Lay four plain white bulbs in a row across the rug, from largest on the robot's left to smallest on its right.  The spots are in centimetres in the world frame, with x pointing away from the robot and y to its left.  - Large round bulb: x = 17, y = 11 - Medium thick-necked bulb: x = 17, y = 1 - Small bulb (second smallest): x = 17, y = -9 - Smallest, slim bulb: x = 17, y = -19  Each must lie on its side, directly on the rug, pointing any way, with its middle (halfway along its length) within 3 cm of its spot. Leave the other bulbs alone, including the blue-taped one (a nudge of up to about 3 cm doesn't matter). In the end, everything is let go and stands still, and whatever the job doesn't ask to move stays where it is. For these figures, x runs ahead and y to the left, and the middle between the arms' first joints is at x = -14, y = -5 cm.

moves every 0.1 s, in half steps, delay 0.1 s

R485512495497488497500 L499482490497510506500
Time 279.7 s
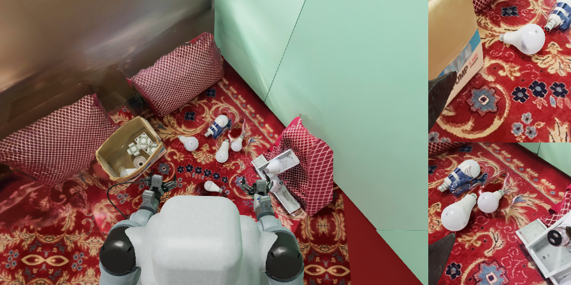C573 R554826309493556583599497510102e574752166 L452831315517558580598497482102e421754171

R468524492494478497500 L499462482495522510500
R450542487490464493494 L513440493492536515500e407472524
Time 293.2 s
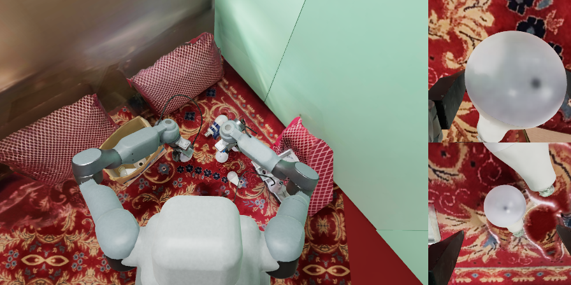C573 R538855355514598512433500574088e588760287 L469860333516598488439500421080e394743294

L469498373497550500490e452490457
L471528384499550501490e472506464
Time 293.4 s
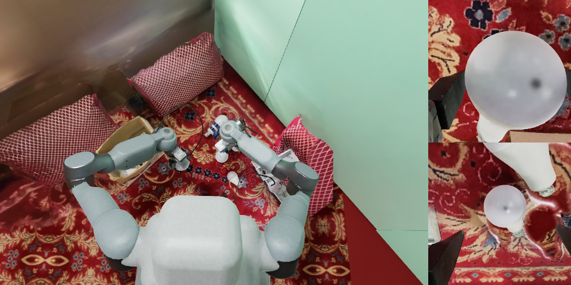C573 R538855355514598512433500574088e588760287 L464860321513598485426500433080e389742290

L480554390499550499490
L487566427499538499490
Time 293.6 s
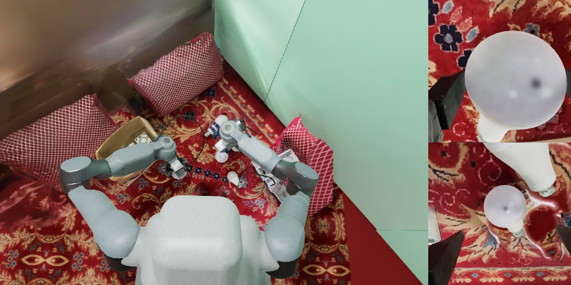C573 R538855355514598512433500574088e588760287 L463865311511598483415500448080e388743288

L489568459497526500490
L495556488500512500490
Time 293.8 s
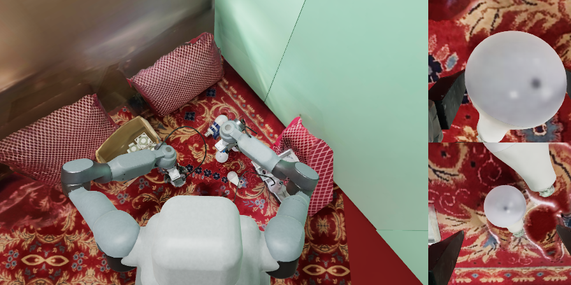C573 R538855355514598512433500574088e588760287 L462872307509598481410501457080e389745287

L492546494
L494526497499502501514
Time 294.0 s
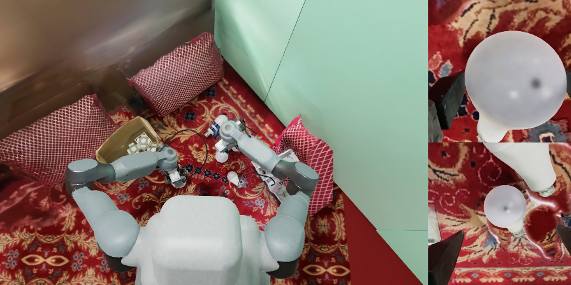C573 R538855355514598512433500574088e588760287 L462876306509598481410500457080e391747288

L497512497499502501513
L499504499500500500510
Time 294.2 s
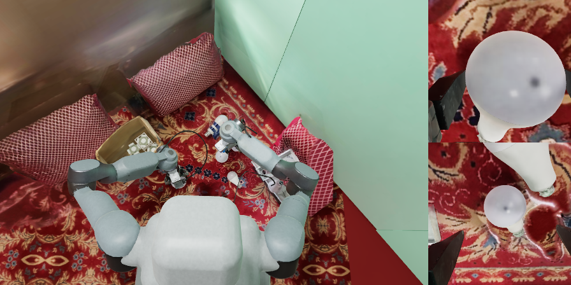C573 R538855355514598512433500574088e588760287 L462878306509598481409500458089e391748288

L496502498
hold
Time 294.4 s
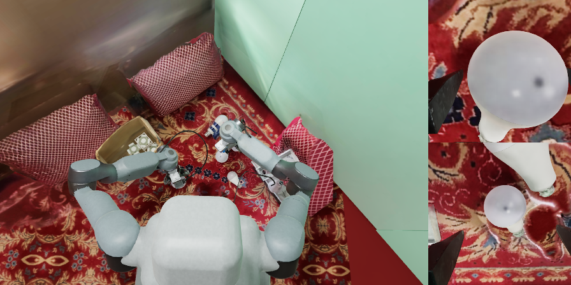C573 R538855355514598512433500574088e588760287 L462878306509598481409500458092e391748288

hold
hold
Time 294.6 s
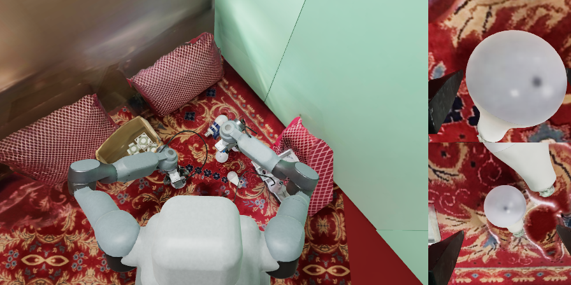C573 R538855355514598512433500574088e588760287 L461878306509598481409500458092e391748288

hold
R500518497500500500495 L497478503
R500534494500500500495 L497456508
R507562496500500500494 L505418523
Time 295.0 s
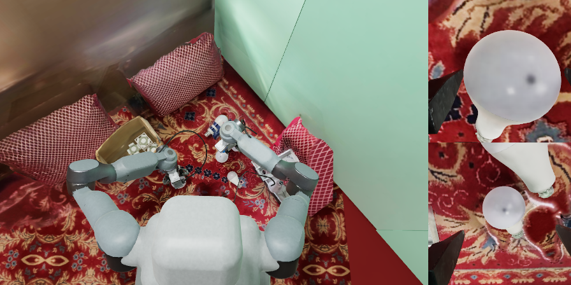C573 R537858355514598513433500574084e587761286 L460874306508598481409499458092e389746288

R511578503 L514394533
R515572502e476508506 L535394552
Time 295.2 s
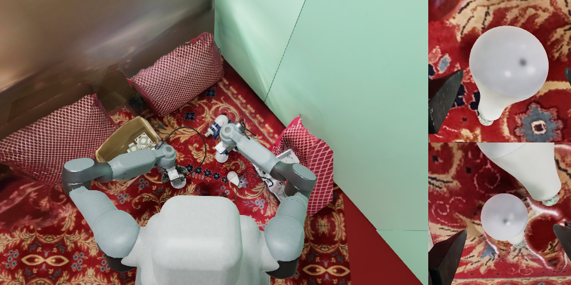C573 R538866355513598513432499574082e586763286 L460864309508598481409499458092e388742289

R514556503e478504509 L550404560
R511536509 L555434553
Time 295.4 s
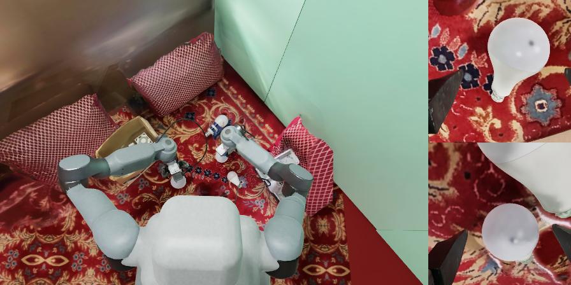C573 R539872355513598513432500574082e583764286 L465855315508598480409499458092e388739291

R510528510 L549460544
R505516506500500497466 L526486522
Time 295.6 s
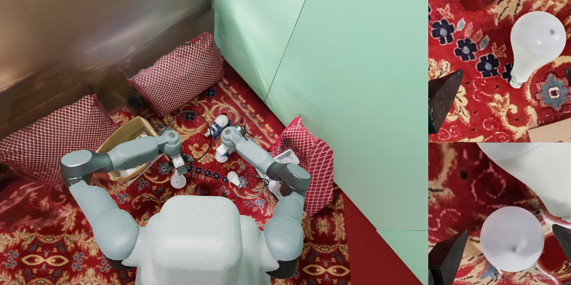C573 R539874356513598513433499574082e582764286 L470851319508598481409500458092e391739294

R504506502500500497466 L510494510
R499500501500498500475
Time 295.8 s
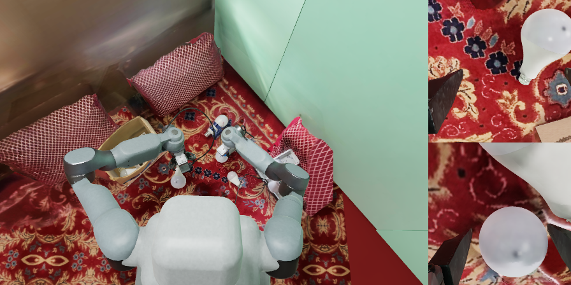C573 R540875356514598513433500574059e581764286 L471850321509598482409500458092e392739295

R501500501500498500489
R501500501500500500489
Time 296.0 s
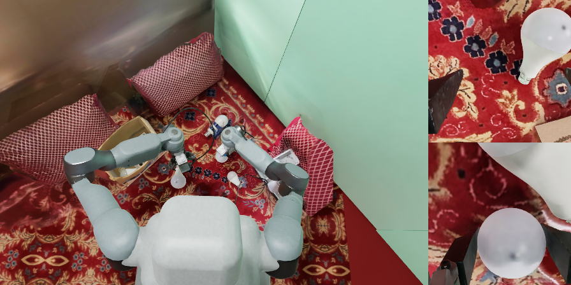C573 R540875356514598513432500574059e581764286 L471850321509598482409500458092e392739295

R501500501500500500489
R500484503
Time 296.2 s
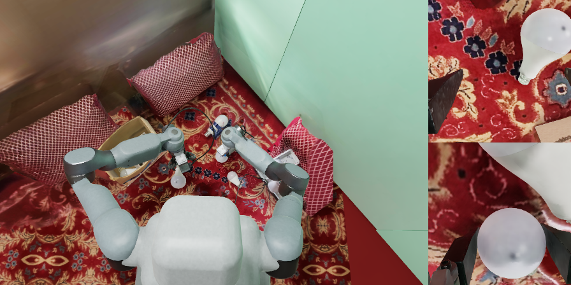C573 R540875356514598513432500574059e582764286 L471850320509598481409500458092e392739295

R500470503
R498444504
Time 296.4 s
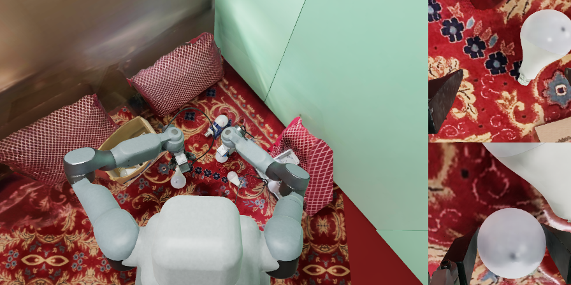C573 R540874355514598512432501573059e583764286 L471850320509598481409500458092e392739295

R497426508
R494432511
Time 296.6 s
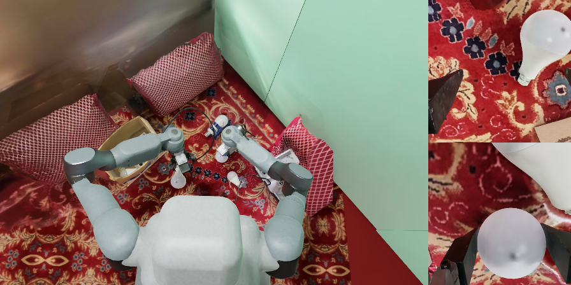C573 R541869355515598512432501574059e585762286 L471850320509598481409500458092e392739295

R491446511
R494470508
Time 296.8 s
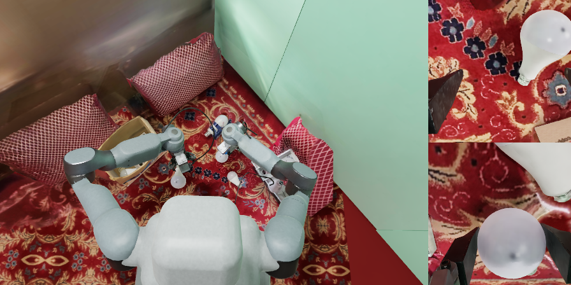C573 R540862355514598512432501573059e588760287 L471850320509598481409500458092e392739295

R497486508e505488509
R500494506
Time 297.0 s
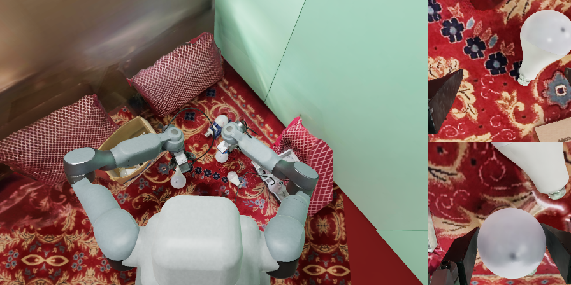C573 R540861355513598512432500574059e588760287 L471850320509598481409500458092e392739295

R503494506
R500496506
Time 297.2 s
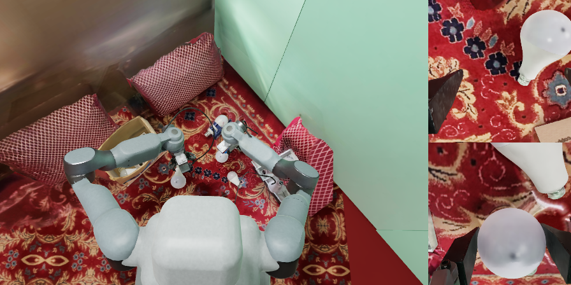C573 R540861355514598512432500574059e588759288 L471850320509598481409500458092e392739295

R500496506
R500496506
R500496506
R500496506
R500496506
R500498503
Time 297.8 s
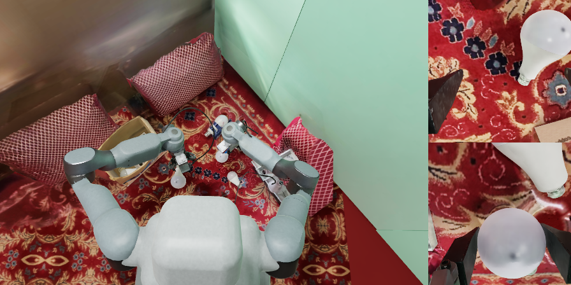C573 R540861356514598513432500574059e589759288 L471850320509598481409500458092e392739295

hold
hold
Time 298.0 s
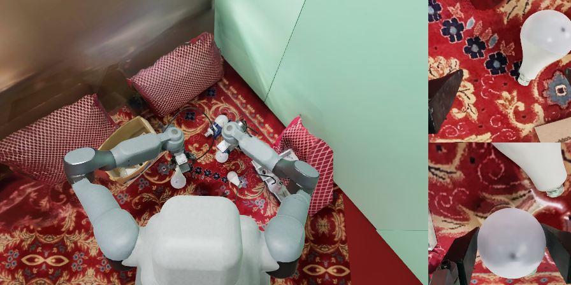C573 R540860356514598513432500574059e589759288 L471850320509598481409500458092e392739295

R495478491500494500490
R491456484500490500490
R468450451500482500490
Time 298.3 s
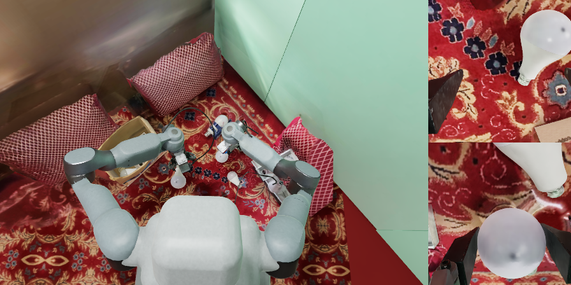C573 R540857354514598513430500572059e591758287 L471850320509598481409500458092e392739295

R446458416501476501490
R432480391501472501490e526488492
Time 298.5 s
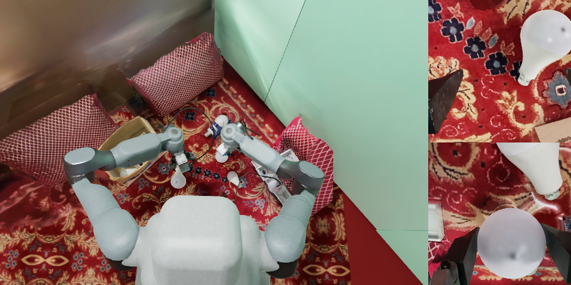C573 R535852348513598515425500566059e594756286 L471850320509598481409500458092e392739295

R433494384499472501490e516490496
R436498387497472500490
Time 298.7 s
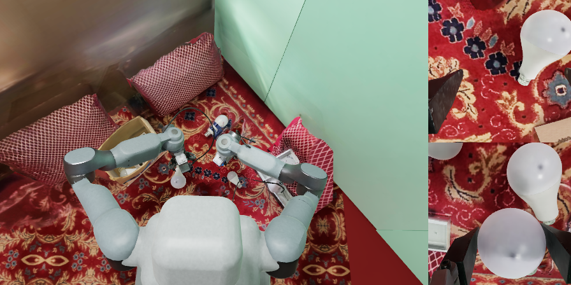C573 R529852336511598515419500559059e596756285 L471850320509598481409500458092e392739295

R437498392500472500490
R437518386499472501490
